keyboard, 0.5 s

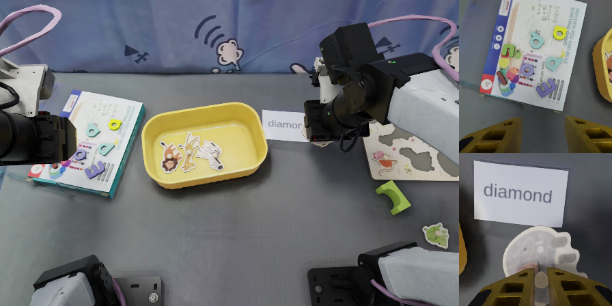R 186 524 307, -4 95 30, 100 2 8, 9. L -255 438 229, -2 91 42, 100 -1 6, 32. Camera 625, 3 90 44, 100 -3 0

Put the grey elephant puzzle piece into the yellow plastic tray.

R> a59 r3 w6 q4 x9
